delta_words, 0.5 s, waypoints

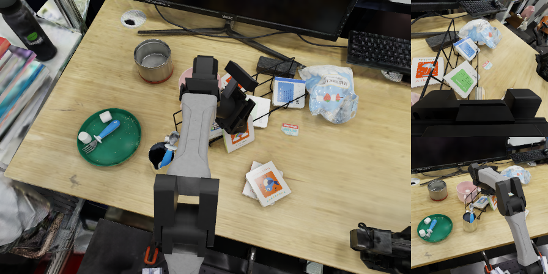R 93 680 342, 71 67 19, 48 -27 -84, 37. Camera 753, 0 91 41, 100 0 0

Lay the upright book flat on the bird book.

R down 1 tipaway 0 close 6
